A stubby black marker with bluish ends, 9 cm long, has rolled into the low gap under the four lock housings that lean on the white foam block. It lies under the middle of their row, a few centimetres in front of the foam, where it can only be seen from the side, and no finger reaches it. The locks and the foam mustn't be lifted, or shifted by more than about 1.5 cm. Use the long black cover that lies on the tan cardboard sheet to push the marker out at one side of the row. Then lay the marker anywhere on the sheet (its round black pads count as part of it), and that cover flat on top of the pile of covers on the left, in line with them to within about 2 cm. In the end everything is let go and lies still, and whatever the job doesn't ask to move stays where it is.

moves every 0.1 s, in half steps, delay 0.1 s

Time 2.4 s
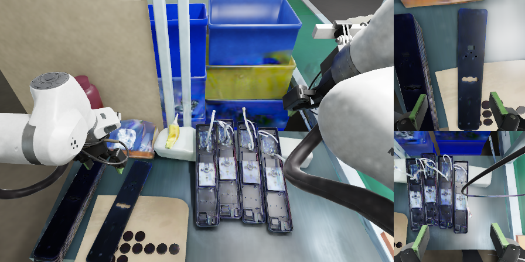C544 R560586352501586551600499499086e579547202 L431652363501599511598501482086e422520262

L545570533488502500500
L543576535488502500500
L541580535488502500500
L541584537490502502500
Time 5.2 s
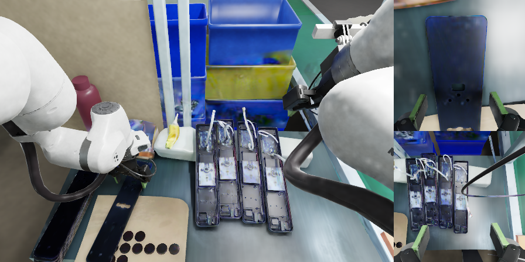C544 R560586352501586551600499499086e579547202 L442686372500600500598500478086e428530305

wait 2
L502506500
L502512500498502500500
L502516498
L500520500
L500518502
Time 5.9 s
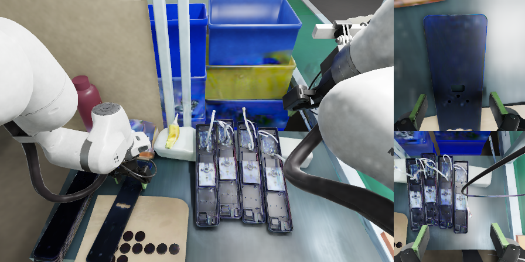C544 R560586352501586551600499499086e579547202 L442687372500600500598500478086e428531305

L500518502
L500516502
L500514502
L500514502
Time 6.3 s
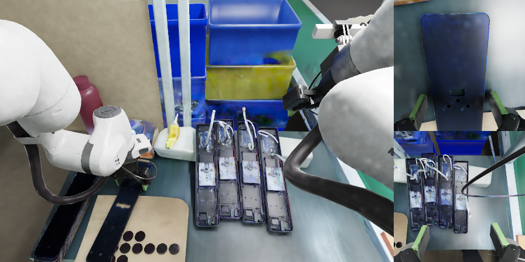C544 R560586352501586551600499499086e579547202 L442689372500600499597500478086e428532308

L498512502
L498512502
L500512502
L500514500
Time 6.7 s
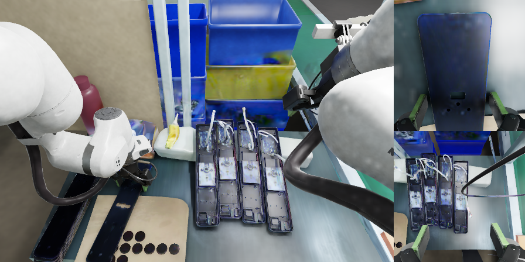C544 R560586352501586551600499499086e579547202 L442690372500600499597500478086e429533309

L500500500
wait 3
L500492500
L500484498
L500484498
L499486496
L499488494
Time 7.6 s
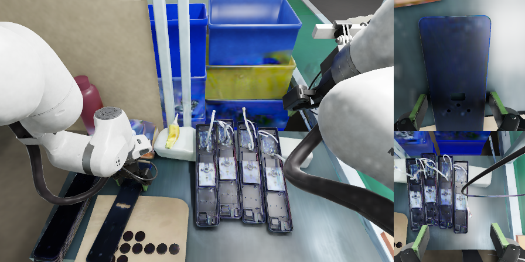C544 R560586352501586551600499499086e579547202 L442690373500600500597500478086e429533309

L499488494
L499490494
L499490494
L499490494
L499492494
L499494494500500500492
L499498494500500500492
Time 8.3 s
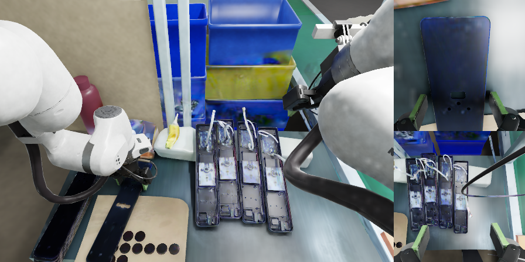C544 R560586352501586551600499499086e579547202 L442689373500600500597500478085e429532308

L499500494500500500494
L499502492
L499502494
hold
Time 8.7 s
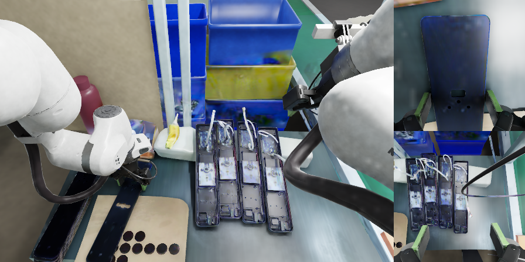C544 R560586352501586551600499499086e579547202 L442689372499600499597500478078e429532308

hold
hold
hold
hold
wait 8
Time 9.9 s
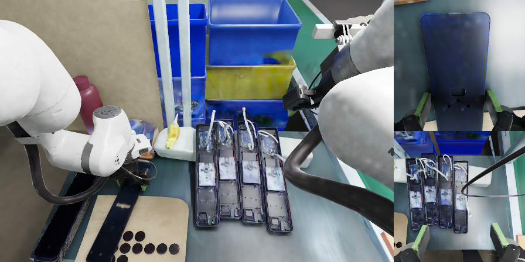C544 R560586352501586551600499499086e579547202 L442689372499600500597500478078e428532307

hold
L500500500500500500479
L500500500500500500479
L500500500500500500481
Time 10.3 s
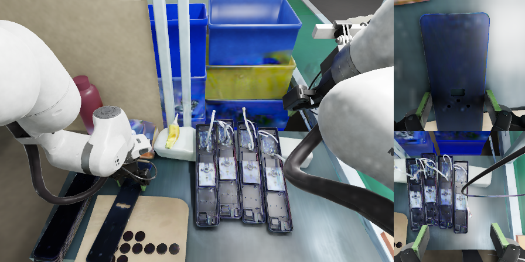C544 R560586352501586551600499499086e579547202 L442689372500600500597500478074e428532307

L500502500500500500485
L500502500500500500485
L500502500500500500485
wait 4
L500494500
L500486498
L499464494
L498442490
L498414490
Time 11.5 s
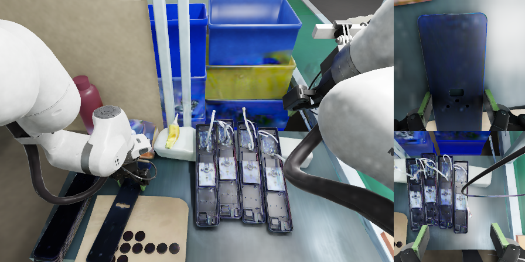C544 R560586352501586551600499499086e579547202 L442688372500600500597500478072e428531306

L498392488
L498410488
L499436486
L501464484
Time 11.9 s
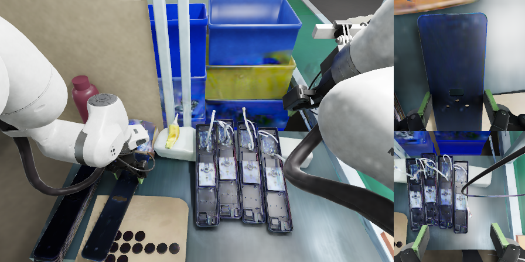C544 R560586352501586551600499499086e579547202 L441677373499600502597501478072e427526298

L501484486
L502490489
L504490491
L503490495
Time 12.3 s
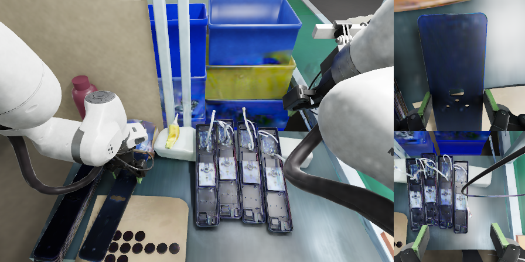C544 R560586352501586551600499499086e579547202 L441675371499600501598501478072e427525294

L502490500
L498492502
L499496504
hold
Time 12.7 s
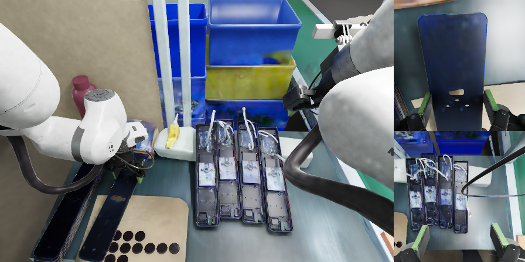C544 R560586352501586551600499499086e579547202 L441674370499600500598501478072e426525293

hold
hold
hold
hold
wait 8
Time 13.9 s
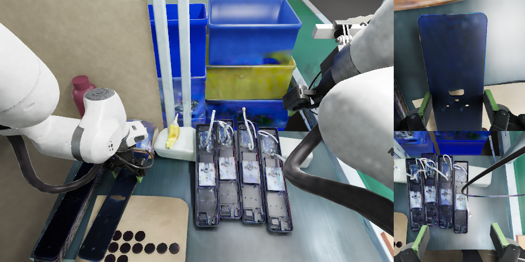C544 R560586352501586551600499499086e579547202 L441674371500600500597500478072e426525293

hold
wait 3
L496498501500496500490
L494500503500492500490
L487500508500480500490
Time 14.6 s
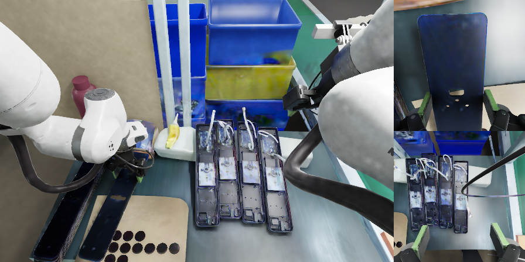C544 R560586352501586551600499499086e579547202 L442674371500600500598500478072e426525293

L480500512500468500490
L473502517500456500490
L469502520500450500490
L467504520500446500490
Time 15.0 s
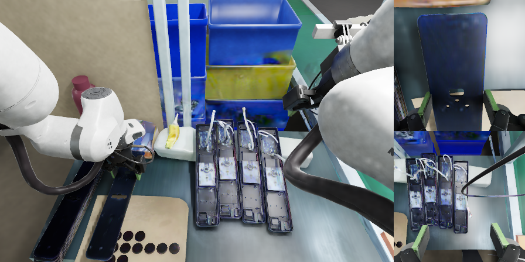C544 R560586352501586551600499499086e579547202 L439674373500600500600500494072e426525294

L467504520500444502490
L467504520500444502490
L469502522500444502490
L469502522500444502490
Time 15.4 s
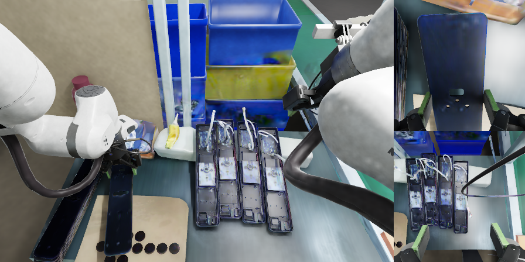C544 R560586352501586551600499499086e579547202 L435674375500600500599500517072e425526296

L469502522500444500490
L471502521498444500490
L473504519498444500490
L477504518498444502490
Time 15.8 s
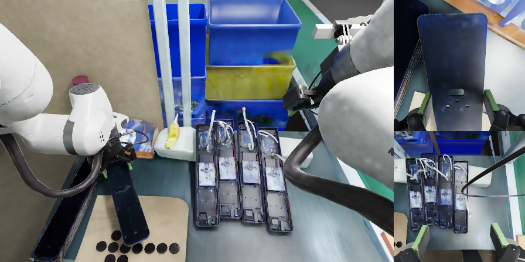C544 R560586352501586551600499499086e579547202 L430675379500600500589500545072e425526298

L482504515500444502490
L486504513500444502490
L490502510500444502490
L492502510500444502490
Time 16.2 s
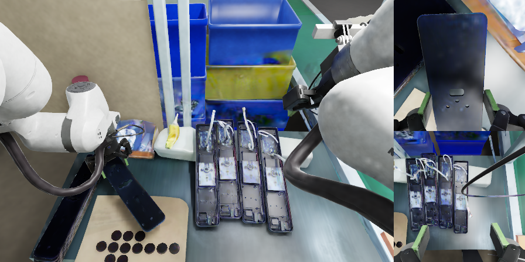C544 R560586352501586551600499499086e579547202 L428675380500600500576500565072e425527299

L492500510500444502490
L492502510500444502490
L494504509501444504490
L495510507503444506490
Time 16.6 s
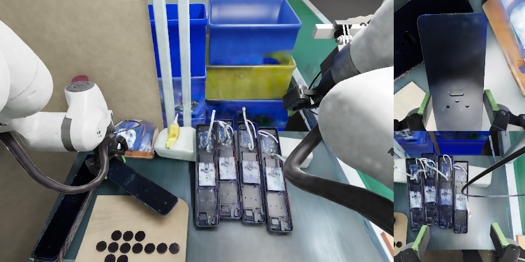C544 R560586352501586551600499499086e579547202 L426676382500600500554500584072e425528300

L499514506503444508490
L499516506504446509490
L499518508506448511490
L496514509506462511490
